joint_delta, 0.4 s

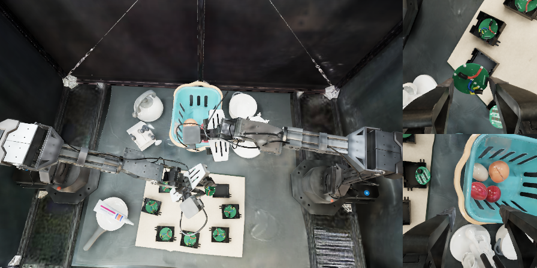R joints -10 1 6 -9 60 -17, 107 -33 219, 19 37 -91, 96 14 25, 54. L joints -5 9 20 -2 19 57, -41 -46 142, -8 -68 -73, -54 65 -54, 41. Camera -149 -20 959, 34 1 -94, 4 -100 1

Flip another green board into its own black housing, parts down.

R449596350570668318501 L510634274512781466489
